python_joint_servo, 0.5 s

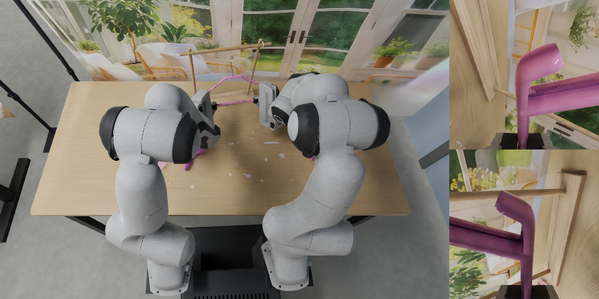R joints -14 18 13 -132 123 134 -9, 588 -146 184, 70 62 -36, -40 -8 -91, 6. L joints -21 19 8 -135 -149 129 102, 567 36 177, 76 -58 -28, 39 8 92, 6. Camera -143 22 1154, 45 -2 -89, -4 -100 0
right.servo_j([-0.240, 0.319, 0.234, -2.302, 2.146, 2.345, -0.154])
right.gripper.move(0.006)
left.servo_j([-0.366, 0.327, 0.131, -2.356, -2.605, 2.245, 1.772])
left.gripper.move(0.006)

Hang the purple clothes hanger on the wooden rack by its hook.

right.servo_j([-0.234, 0.510, 0.237, -2.153, 2.311, 2.017, -0.504])
right.gripper.move(0.001)
left.servo_j([-0.314, 0.443, 0.194, -2.285, -2.652, 1.919, 2.075])
left.gripper.move(0.000)
